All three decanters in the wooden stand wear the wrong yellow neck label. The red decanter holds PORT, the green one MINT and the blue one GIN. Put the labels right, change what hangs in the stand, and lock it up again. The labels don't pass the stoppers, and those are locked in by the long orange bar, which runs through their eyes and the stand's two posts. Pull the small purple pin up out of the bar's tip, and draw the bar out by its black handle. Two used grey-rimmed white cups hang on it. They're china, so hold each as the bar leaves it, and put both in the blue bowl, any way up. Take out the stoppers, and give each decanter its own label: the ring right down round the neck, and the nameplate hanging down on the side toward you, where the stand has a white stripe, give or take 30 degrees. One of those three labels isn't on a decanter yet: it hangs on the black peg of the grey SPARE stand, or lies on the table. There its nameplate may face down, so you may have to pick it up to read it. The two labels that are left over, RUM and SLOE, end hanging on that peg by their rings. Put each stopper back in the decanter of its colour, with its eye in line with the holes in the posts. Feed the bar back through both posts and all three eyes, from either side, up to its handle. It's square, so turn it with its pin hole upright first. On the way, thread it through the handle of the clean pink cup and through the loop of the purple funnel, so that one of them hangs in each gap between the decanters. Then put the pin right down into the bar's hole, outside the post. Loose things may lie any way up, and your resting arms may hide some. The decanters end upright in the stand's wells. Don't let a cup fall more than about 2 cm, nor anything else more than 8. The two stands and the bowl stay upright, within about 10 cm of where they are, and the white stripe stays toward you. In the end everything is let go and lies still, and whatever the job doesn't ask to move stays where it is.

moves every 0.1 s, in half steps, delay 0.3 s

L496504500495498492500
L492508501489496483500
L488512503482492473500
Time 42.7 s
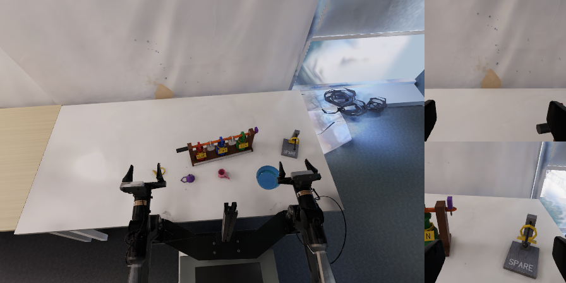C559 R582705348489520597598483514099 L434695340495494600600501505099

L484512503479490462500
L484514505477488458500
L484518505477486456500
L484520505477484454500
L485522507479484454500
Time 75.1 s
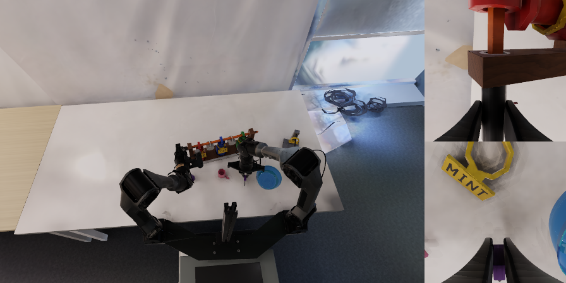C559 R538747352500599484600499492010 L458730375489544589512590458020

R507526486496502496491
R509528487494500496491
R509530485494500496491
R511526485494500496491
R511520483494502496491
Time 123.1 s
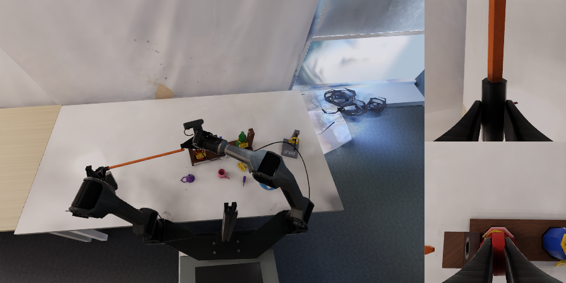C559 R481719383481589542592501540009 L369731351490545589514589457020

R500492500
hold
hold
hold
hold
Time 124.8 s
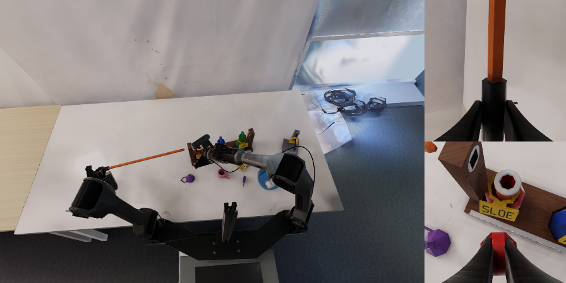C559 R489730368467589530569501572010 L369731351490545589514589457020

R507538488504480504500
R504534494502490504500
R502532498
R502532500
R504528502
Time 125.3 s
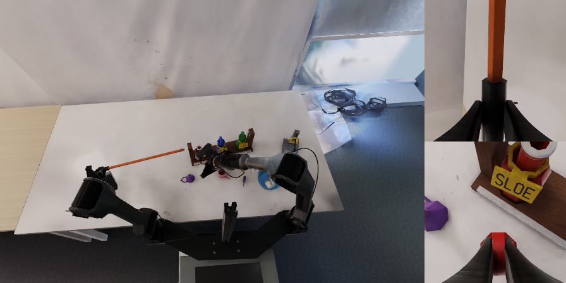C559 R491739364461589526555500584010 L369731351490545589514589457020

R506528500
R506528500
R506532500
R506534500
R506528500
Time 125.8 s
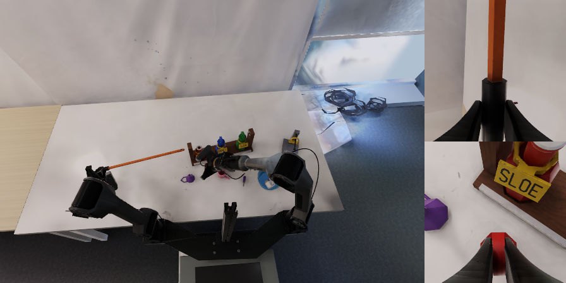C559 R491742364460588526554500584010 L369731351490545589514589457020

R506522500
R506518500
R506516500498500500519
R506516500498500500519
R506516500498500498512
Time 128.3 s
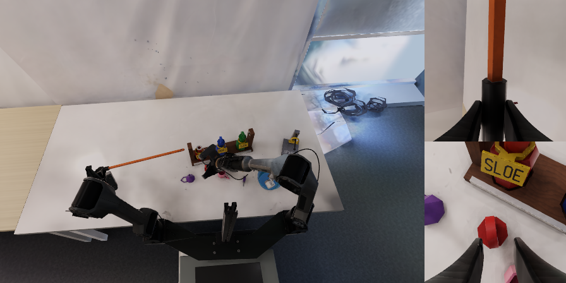C559 R494738363464589527564502577034 L369731351490545589514589457020

R482490525502532498500
R484490521504526498500
R485488519504522498500
R483488517504522498500
R485488517504520498500
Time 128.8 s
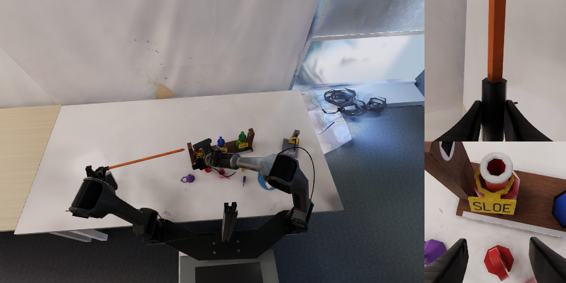C559 R489735368473589536583503555056 L369731351490545589514589457020

R491488511504514498500
R493488512504512498500
R491488511504514498500
R487488513504516498500
R489488509504514498500
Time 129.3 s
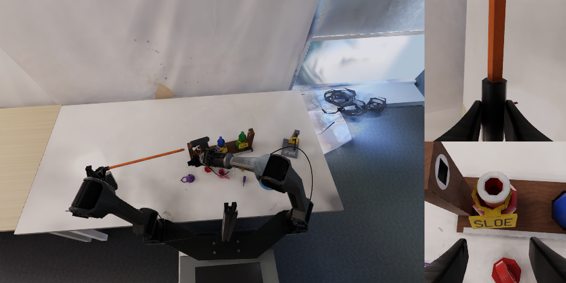C559 R487735371478589540590502544056 L369731351490545589514589457020

R496490506504508498500
R500490504
R500490504
R500490502
R500490502
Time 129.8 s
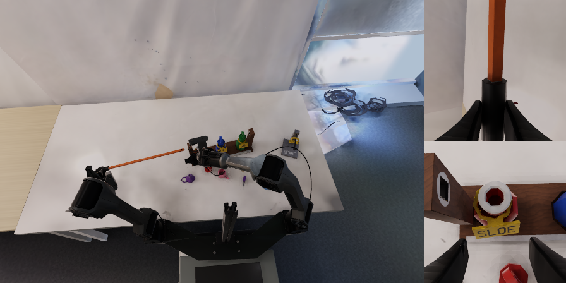C559 R485735372482589542593502536056 L369731351490545589514589457020

R498492502
R498494502
R498496500
hold
hold
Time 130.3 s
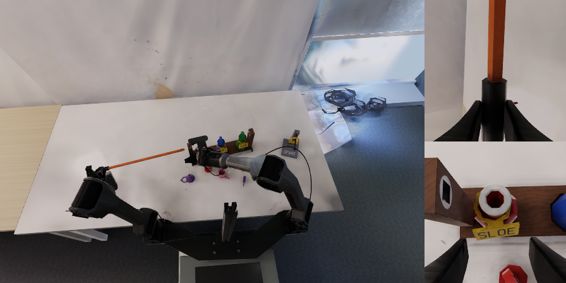C559 R485734373482588543593501536056 L369731351490545589514589457020

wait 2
R502506504500494498500
R502510506498486498500
R501516508498480498500
R501520508496478498500
R502516506496486500500
R502510504498492502500
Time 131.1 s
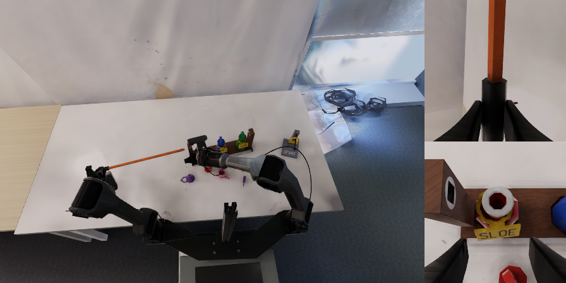C559 R484734373482588543592500540056 L369731351490545589514589457020

R500518506
R497528510
R497534514
R497536518
R497524514
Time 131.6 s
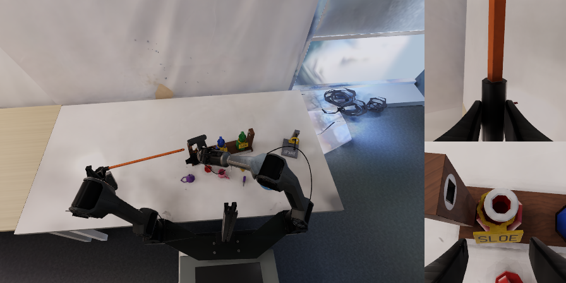C559 R484736374479589541589500546056 L369731351490545589514589457020

R497512510
R497500508500500502495
R496496506500498502495
R498498506500500502491
R500500506500500502491
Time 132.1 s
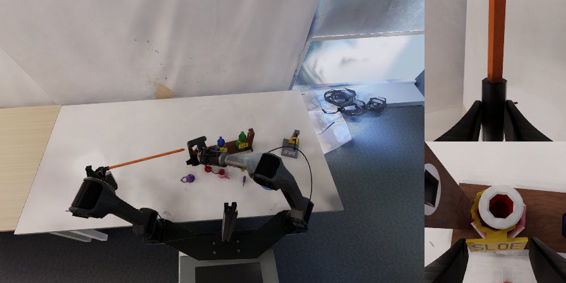C559 R484741376480589540588499547055 L369731351490545589514589457020

R500500504500500502491
R498500502500500502491
R498500500500500502495
R498500500500500502495
R498492500500500502495
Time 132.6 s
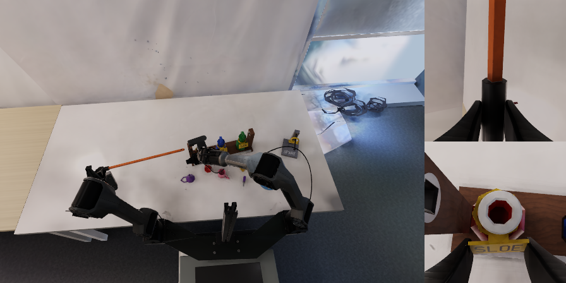C559 R484741377479589540589500547047 L369731351490545589514589457020

R500482498500500500506
R500470498
R502458500
R502454500
R502454500
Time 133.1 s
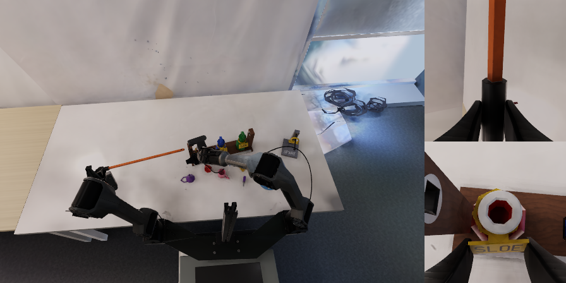C559 R484741376479589540588500547047 L369731351490545589514589457020

R502452500
R504450500
R504460500
R504472498
R504484498
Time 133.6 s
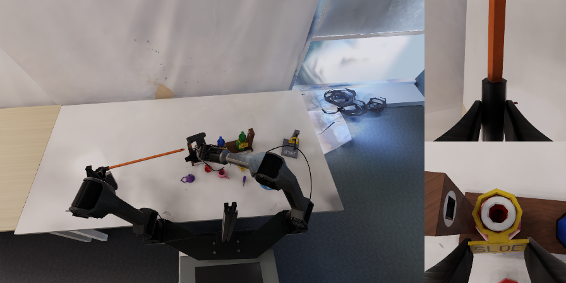C559 R483734377479589540588500547047 L369731351490545589514589457020

R504490498
R504490498
R504490498
R504490498
R502492498
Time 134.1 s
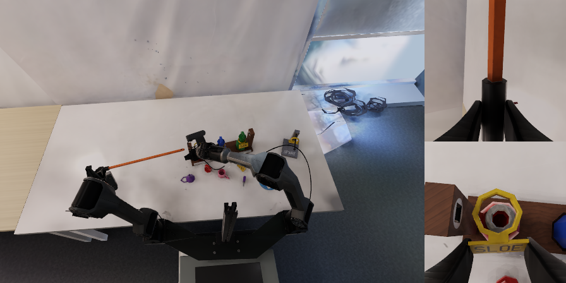C559 R483731377478589540588500547047 L369731351490545589514589457020

hold
hold
hold
hold
R528492498506494498500
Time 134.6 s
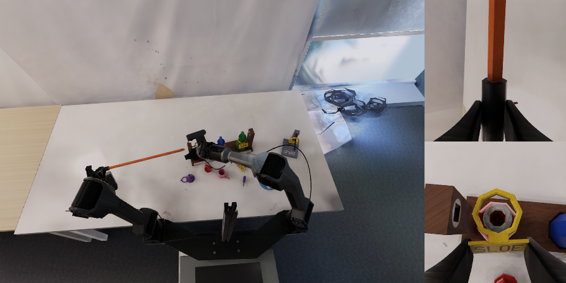C559 R484730377479589540588500547047 L369731351490545589514589457020

R556482498510488497500
R550486500510488497500
R558486504514486495500
R566486505517484493500
R580484504519480489500
R562488507515484493500
R562490507515484493500
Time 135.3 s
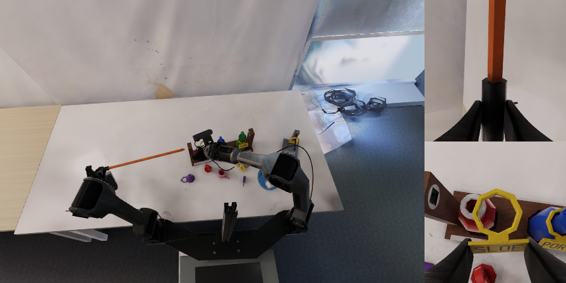C559 R493726376478587543586496552047 L369731351490545589514589457020

R570492505515482491500
R582492502517480489500
R564494503515484491500
R564496503513484493500
R570500501515482493500
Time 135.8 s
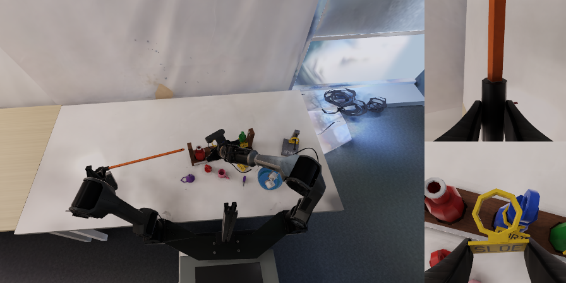C559 R507721376477584550579486560047 L369731351490545589514589457020

R584502502515478491500
R564504501511482493500
R562506499511482493500
R566508497513482493500
R581510496515480491500
